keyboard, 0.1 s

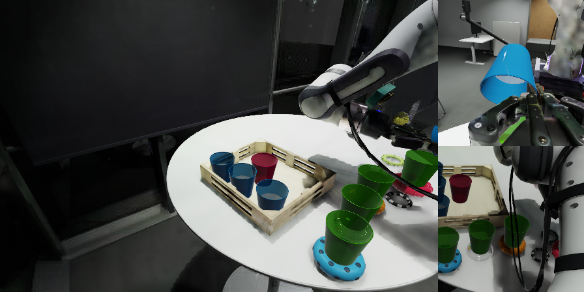R 524 286 472, 68 13 -72, -72 -5 -69, 6. Camera 448, -2 49 87, 100 4 0

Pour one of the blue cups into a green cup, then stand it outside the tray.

> r1 x6
